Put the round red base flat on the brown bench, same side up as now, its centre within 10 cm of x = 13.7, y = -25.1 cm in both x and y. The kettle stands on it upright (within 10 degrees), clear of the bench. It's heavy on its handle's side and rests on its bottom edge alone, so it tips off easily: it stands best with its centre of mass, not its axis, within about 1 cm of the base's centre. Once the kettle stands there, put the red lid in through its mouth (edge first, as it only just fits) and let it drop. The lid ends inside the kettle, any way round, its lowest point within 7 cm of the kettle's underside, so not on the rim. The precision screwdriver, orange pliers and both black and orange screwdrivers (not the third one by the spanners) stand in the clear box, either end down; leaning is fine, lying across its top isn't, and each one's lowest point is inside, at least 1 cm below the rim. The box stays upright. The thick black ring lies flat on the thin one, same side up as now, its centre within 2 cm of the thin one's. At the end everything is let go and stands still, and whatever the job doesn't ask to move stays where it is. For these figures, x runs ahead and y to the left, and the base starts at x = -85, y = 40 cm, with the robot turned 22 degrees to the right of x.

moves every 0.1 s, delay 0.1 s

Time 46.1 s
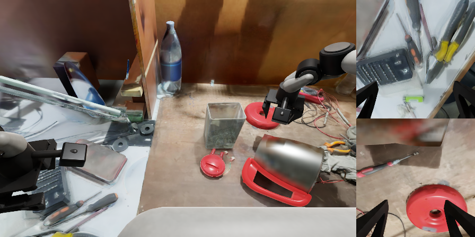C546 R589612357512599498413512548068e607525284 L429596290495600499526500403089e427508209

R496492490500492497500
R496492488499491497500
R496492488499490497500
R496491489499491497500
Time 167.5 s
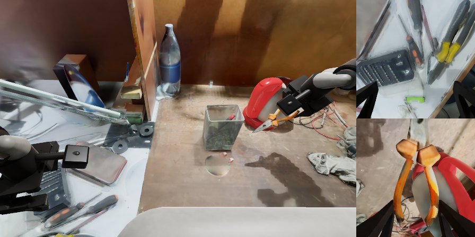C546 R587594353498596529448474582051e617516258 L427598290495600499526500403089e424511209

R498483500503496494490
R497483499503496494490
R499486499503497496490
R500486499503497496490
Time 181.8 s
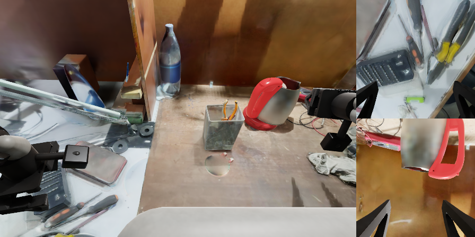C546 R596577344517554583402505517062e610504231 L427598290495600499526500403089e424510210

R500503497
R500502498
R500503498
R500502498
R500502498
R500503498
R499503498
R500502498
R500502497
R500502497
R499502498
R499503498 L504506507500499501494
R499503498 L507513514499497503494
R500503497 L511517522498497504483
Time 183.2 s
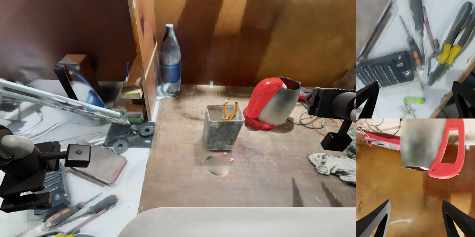C546 R596577344517553583402505517062e610504231 L428600292494600499528500404086e423508215

R500503497 L512517528498497504487
R499503498 L514519529497497504493
R499502498 L522521516496496504488e493505561
R500502498 L530522505497496504487e494512552
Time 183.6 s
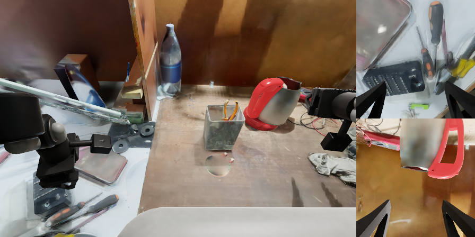C546 R596577344517554583402505517062e610504231 L432606304488599497534501406067e421502240

R500503498 L532523495496496503493
R499502498 L520516494496498502500
R500502498 L514509498500499501488
R500502498 L511509494500498501488
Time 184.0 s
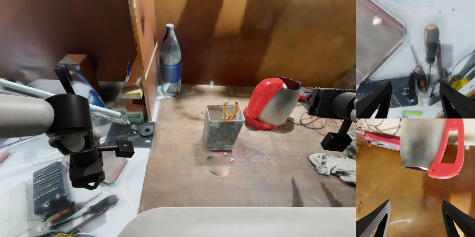C546 R596577344517554583402505517062e610504231 L442613304484598493539500408054e419507256

R499502498 L512511490499498501493
R499502498 L511509492499499501500
R499502498 L508506495500499501500
R500502498 L506505495
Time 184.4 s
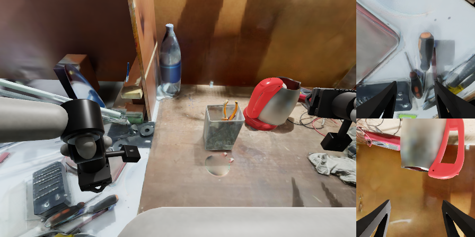C546 R596577344517554583402505517062e610504231 L445617301483598492542500409044e419510261

R500503498 L506504497499499501500
R500502498 L505503498
R500501498 L505503498
R500502498 L503503497
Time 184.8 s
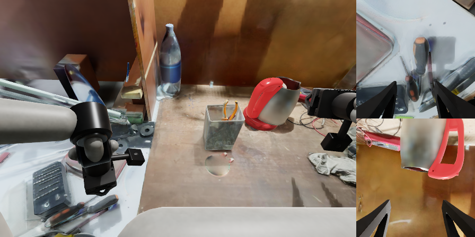C546 R596577344517554583402505517062e610504231 L447619300482598491542500409044e419512264

R499502498 L504503498500499501500
R499502498 L503501499
R499502499 L502500499
hold
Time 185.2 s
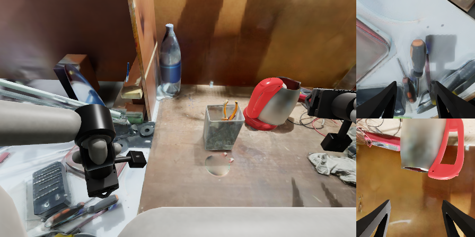C546 R596577344517554582402505517062e610504231 L448620299481598491543500410044e419514265

hold
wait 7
L500506500
L499513499
L498523497
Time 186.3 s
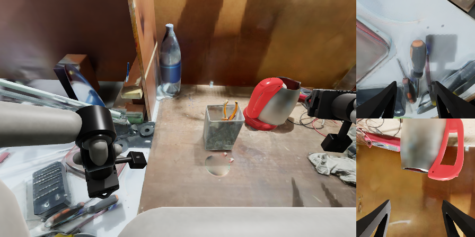C546 R596578344517554582402506517062e610504231 L448621299481598491543500410044e419515266

L499527498500501499500
L499526497
L500514499
L499512500
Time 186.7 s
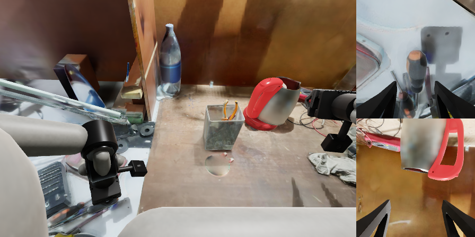C546 R596578344517554582402506517062e610504231 L448631297481598490543499410044e418521269

L500513502
L500514501
L501510501
L500507503
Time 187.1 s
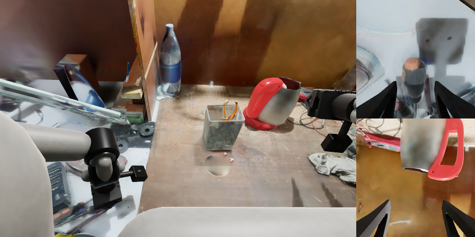C546 R596578344517554582402506517062e610504231 L447635296481598490543499410044e418524271

L500506503
L500506504
L501506504
L500504504
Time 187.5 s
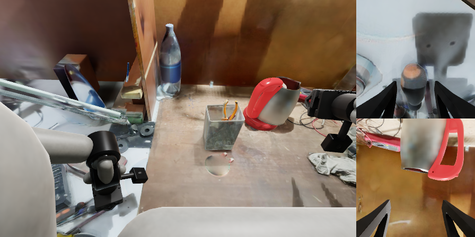C546 R596578344517554582402506517062e610504231 L447638296481598490543499410044e418526272

L500503503
L500504503
L500503503501501500460
L500501503501501500460
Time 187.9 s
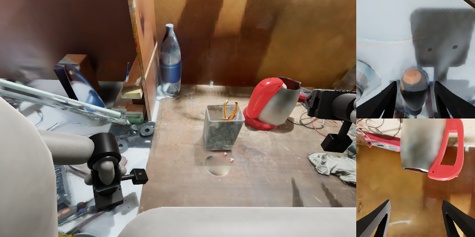C546 R596578344517554582402506517062e610504231 L447640296481598490543499410038e419527273

L500500504501501500469
L500500503501501500473
L500500503501501500473
L500500503501501500473
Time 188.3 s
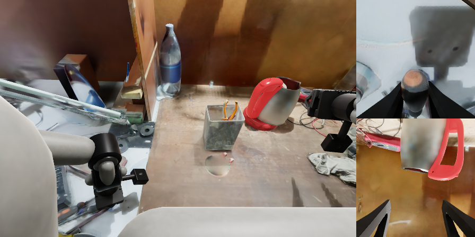C546 R596578344517554582402506517062e610504231 L447640297481598490543499410027e419527273

L500500503
L500500503
L500500503
L500500503
L500500503
L500499503
L499499502
L499499502
L500499503
L500499503
L499499503
L499499502
L499499502
L502494502
L505488502
L514477507
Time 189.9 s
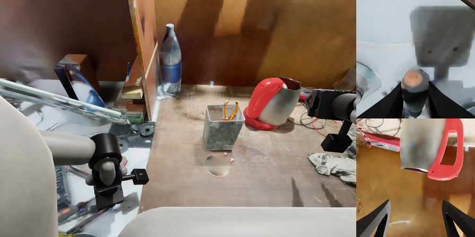C546 R596578344517554582402506517062e610504231 L448639297481598491542499409027e419527273

L521468513
L524470523
L524477525
L523481524
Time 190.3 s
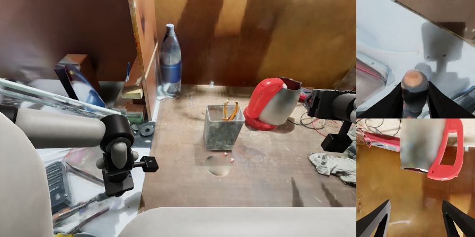C546 R596578344517554582402506517062e610504231 L456630303481598491542500409027e421525276

L525477524501501492490
L529473524503503484490
L527467525505503482490
L526464524505503482490
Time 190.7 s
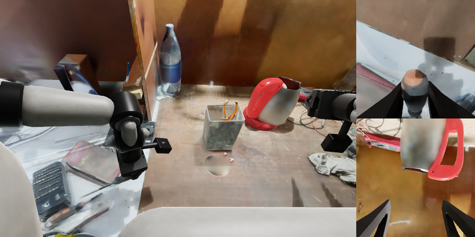C546 R596578344517554582402506517062e610504231 L468622313495600494539496408027e422521277

L528462520504503482490
L527462518504503482490
L527460515505503482490
L526460512504503482490
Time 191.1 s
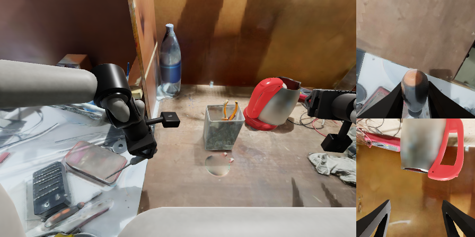C546 R596578344517554582402506517062e610504231 L480608322521598500533493406027e421514271

L525460510504503482490
L525461510504503482490
L526461508503503481490
L527459508503503481490
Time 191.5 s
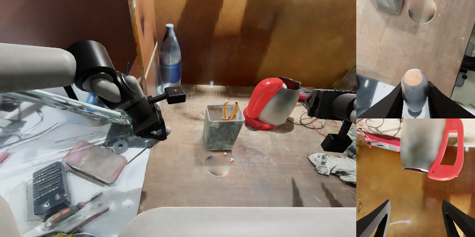C546 R596578344517554582402506517062e610504231 L491593327546589505526492404027e419510265

L527458507503503482490
L527459506503503482490
L528459507504504481490
L528460508504504481490
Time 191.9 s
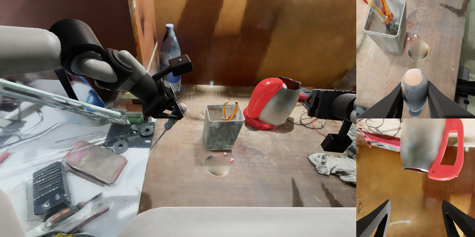C546 R596578344517554582402506517062e610504231 L502576331567574508519493402027e418509263

L528462509503504481490
L528464511502503481490
L531466513503504481490
L532467515503505481490
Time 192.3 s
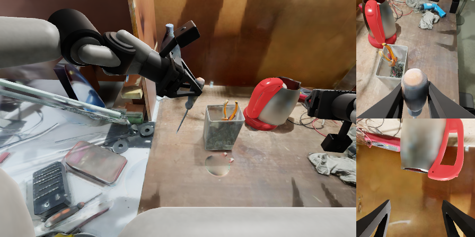C546 R596578344517554582402506517062e610504231 L514561336584553509513496401027e418511266

L529475517502504483490
L525483516502504486490
L521488513501503488490
L514491507500502492490
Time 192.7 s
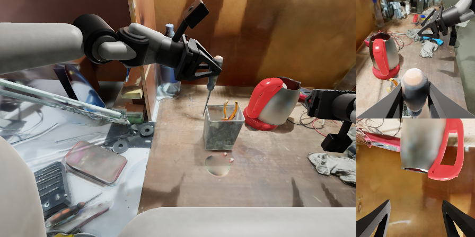C546 R596578344517554582402506517062e610504231 L524553344594534507508498400027e420517274

L511496506500502493490
L509500508501502493490
L508503508501502494490
L507503505500502496490
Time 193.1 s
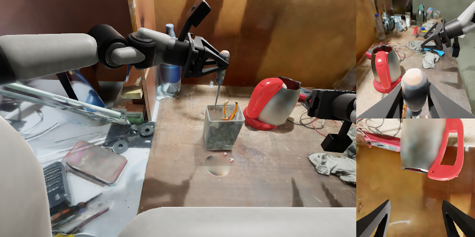C546 R596578344517554582402506517062e610504231 L528552347597524506506499400027e422522280

L506499504501502496490
L505498503501501496490
L504500502500501497490
L503500503500501497490
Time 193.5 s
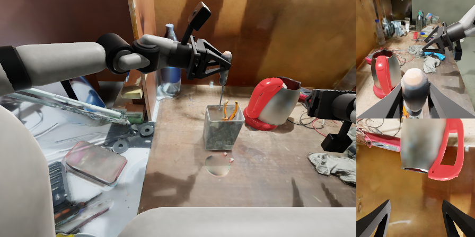C546 R596578344517554582402506517062e610504231 L530553349598519505505499400027e423526283

L503499504501501497490
L504499503501502497490
L503499500
L501498499
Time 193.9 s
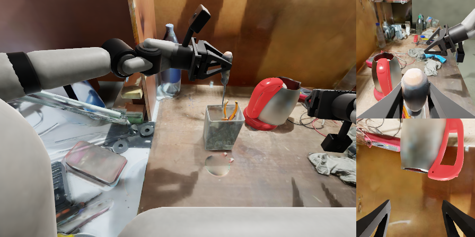C546 R596578344517554582402506517062e610504231 L532554351599516504504500400027e424528284

L500497499
L500497499
L500497499
L500497499
L500497499
L500497499
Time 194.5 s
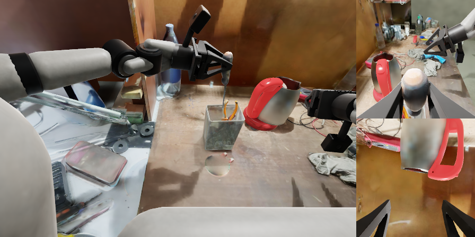C546 R596578344517554582402506517062e610504231 L532554351599516504504500400027e424528285

L500498499
L500498500
L500498500
L500498500
L500498499
L500498499
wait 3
L499503498500500503490
L499507496500500505490
L500516496500500505490
L500523497500499504490
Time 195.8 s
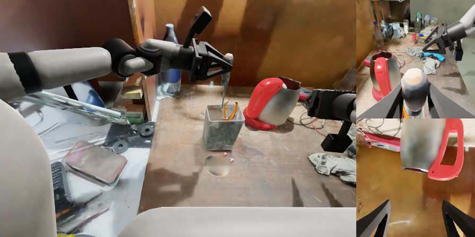C546 R596578344517554582402506517062e610504231 L532555350598518503503501400027e424528285

L500528499
L501528500
L502528500
L502528500
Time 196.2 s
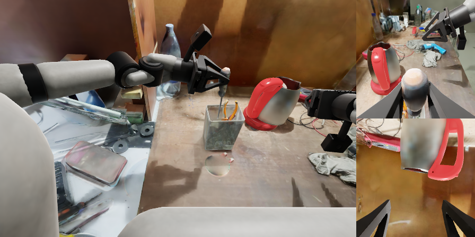C546 R596578344517554582402506517062e610504231 L532565349598521503503501400027e424532285

L502528501
L502528501
L502527500
L503527499
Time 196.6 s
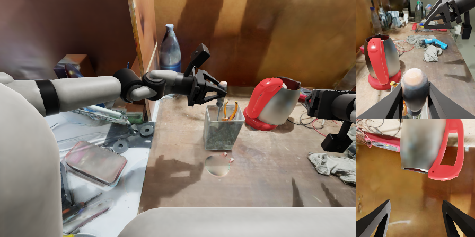C546 R596578344517554582402506517062e610504231 L532575350598521504503501400027e425537287

L502526500
L502522500
L502516500
L502513499
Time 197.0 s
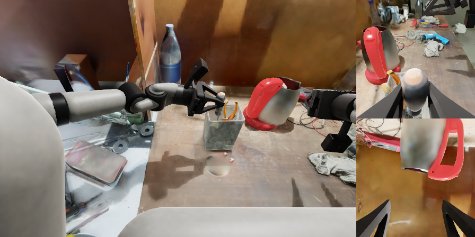C546 R596578344517554582402506517062e610504231 L533584350598521504504501400027e427543288

L502511499
L501511499
L501507500
L501505500
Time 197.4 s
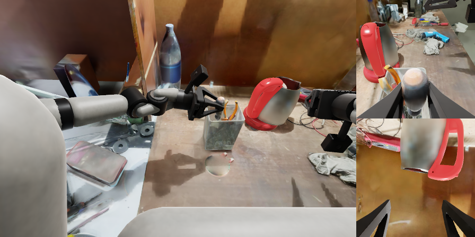C546 R596578344517554582402506517062e610504231 L533588350598521504503501400027e427545289

L501505500
L501507500
L501508500
L501507499
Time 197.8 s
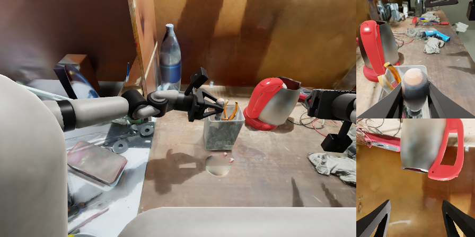C546 R596578344517554582402506517062e610504231 L533590350598521504504501400027e428546289

L501505499
L501503500499500501514
L500502500499500501513
L501501499500500500512e499504499
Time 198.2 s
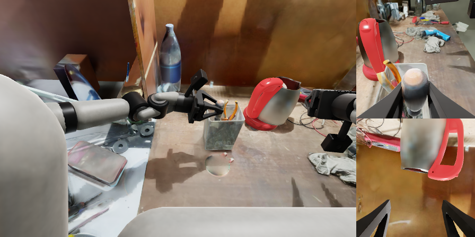C546 R596578344517554582402506517062e610504231 L533591350598521504504501400032e428547289

L500502499e499504498
L500503498
L500503498
L500502498
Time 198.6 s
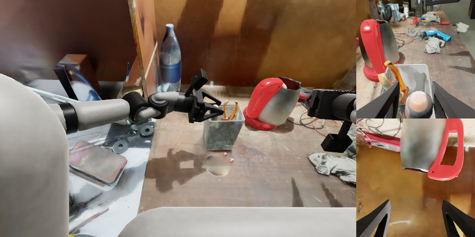C546 R596578344517554582402506517062e610504231 L533591350598521504504501400038e428548289

L500503498
L500502498
L500502499
hold
hold
L500502498
L500502498
L500501499
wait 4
L496495500
L493489500
L485479500
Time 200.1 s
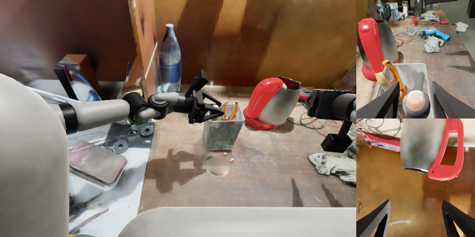C546 R596578344517554582402506517062e610504231 L533591349598521503503501400038e427547288

L480471502
L471478498498498506500
L464489493497496512500
L473494495498497509500
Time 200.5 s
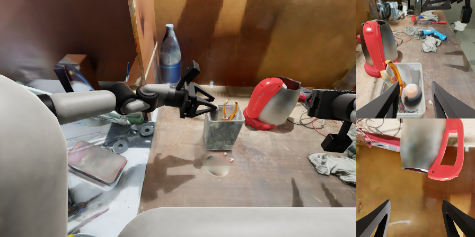C546 R596578344517554582402506517062e610504231 L525585347596526503504498400038e423539284

L475500494497496509500
L473506489496496513500
L476505491497496511500
L474503495498495511500
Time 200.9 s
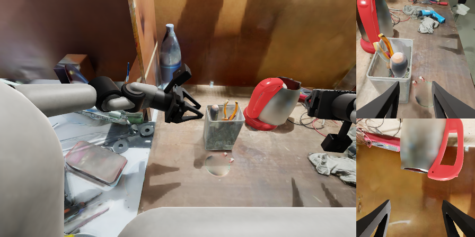C546 R596578344517554582402506517062e610504231 L515587342591541505508493401038e419529277

L471507490496495514500
L477505492497496511500
L476504495499496511500
L472507489498496514500
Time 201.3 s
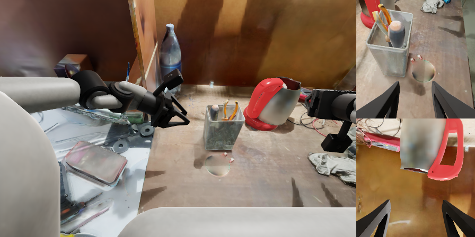C546 R596578344517554582402506517062e610504231 L505591338583556506514490402038e417522271

L476506490498497512500
L474505494498496512495
L471508489497496514495
L477505491498496511500
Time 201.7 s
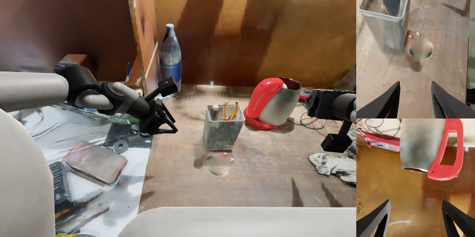C546 R596578344517554582402506517062e610504231 L496595333571570505520487403035e416517266

L476504494498496511500
L473507490497496514500
L478506491497497511500
L477504492498496511500
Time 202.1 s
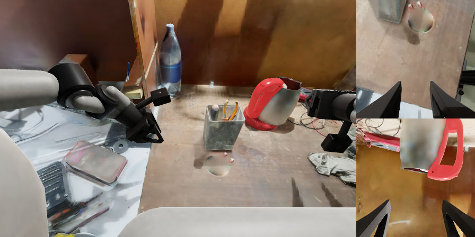C546 R596578344517554582402506517062e610504231 L486600327558581504527485405034e416513262

L472507489497496514500
L475505491498497511500
L475505493498497511500
L471507489497496514500
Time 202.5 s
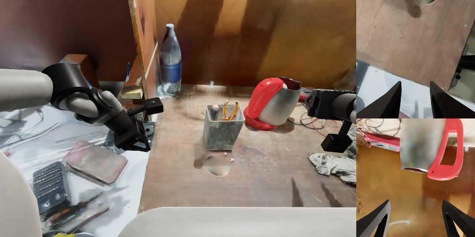C546 R596578344517554582402506517062e610504231 L476603323544590502533485407034e416511259

L478505491498497511500
L479504492498497511500
L473506490497496514500
L478506491498497511500
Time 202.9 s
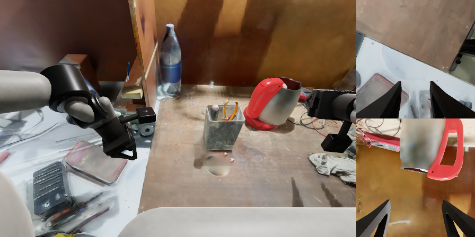C546 R596578344517554582402506517062e610504231 L466607317527596498541487410034e417510258

L479506492498498511495
L474507489497497514495
L479506491497497511500
L479506492498497511500
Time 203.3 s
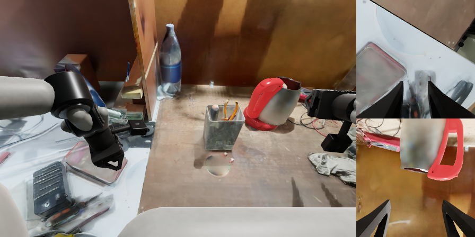C546 R596578344517554582402506517062e610504231 L456611311511599493547489412029e417510258

L473509490497497514500
L478507491497498511500
L481507493498498510500
L479508492498497511500
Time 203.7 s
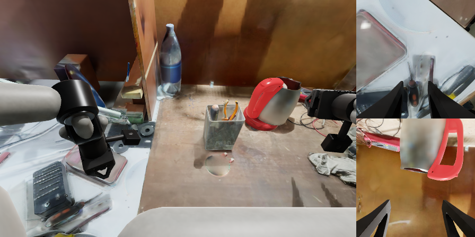C546 R596578344517554582402506517062e610504231 L447614307495599489551493414029e418511260

L478510489496497511500
L488505493497498506500
L491504495498499505500
L490504495499498505500
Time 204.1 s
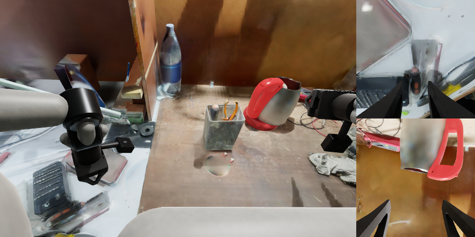C546 R596578344517554582402506517062e610504231 L440617304483597485554497416029e418513263

L490505494498498505500
L492504495498498504500
L494503497499499504500
L496503497499499503500
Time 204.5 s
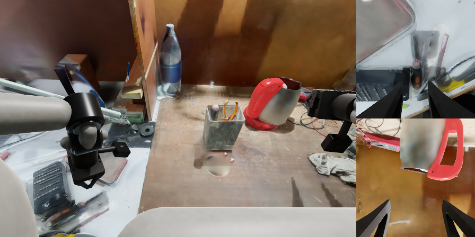C546 R596578344517554582402506517062e610504231 L436619302476596483556499417029e418515264

L496502498
L496502498499499502500
L495501498
L495501498499499503500
